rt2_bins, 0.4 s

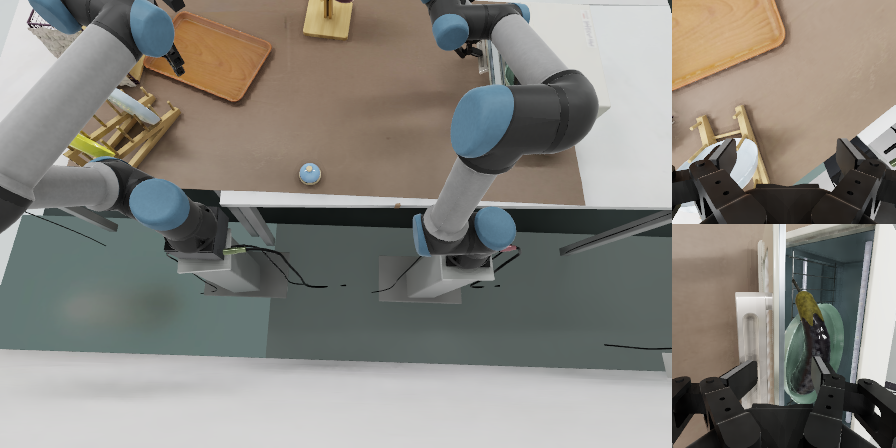R 537 -434 162, -1 -76 -65, -1 -65 76, 50. L 333 417 299, -1 2 -100, -68 -73 -1, 85. Camera -280 4 1004, 29 0 -96, 3 -100 1

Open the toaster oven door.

0 129 146 86 128 128 128 106 128 128 128 128 128 128 0
